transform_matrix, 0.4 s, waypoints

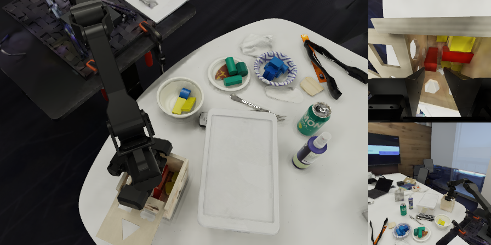R 527 -246 106, 28 -9 -96, -36 91 -19, 39. Camera 724 -342 845, -32 34 -88, 74 67 0
matrix: -0.892 -0.356 0.279 0.527 -0.394 0.914 -0.093 -0.246 -0.222 -0.193 -0.956 0.106; gripper: 0.039

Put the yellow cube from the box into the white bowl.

matrix: -0.893 -0.357 0.274 0.527 -0.396 0.913 -0.100 -0.246 -0.214 -0.198 -0.957 0.106; gripper: 0.033
